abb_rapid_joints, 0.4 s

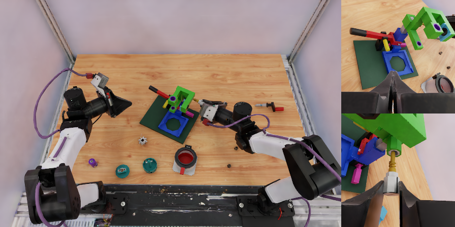R joints 24 84 29 43 -27 -52, 353 -86 159, 61 78 -16, 61 -33 72, 22. L joints 7 69 38 12 58 -8, 324 199 214, 61 -77 -17, -67 -62 41, 0. Camera -172 22 954, 52 2 -86, 1 -100 -2
T_ROB_R: MoveAbsJ [24.5,83.5,29.4,43.4,-27.1,-52.2], vmax, fine, tool0;
T_ROB_R: g_MoveTo 21.7;
T_ROB_L: MoveAbsJ [7.5,69.1,38.1,11.9,57.6,-8.0], vmax, fine, tool0;
T_ROB_L: g_MoveTo 0.0;

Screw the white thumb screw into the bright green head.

T_ROB_R: MoveAbsJ [24.9,84.6,30.6,43.5,-26.5,-51.8], vmax, fine, tool0;
T_ROB_R: g_MoveTo 9.0;
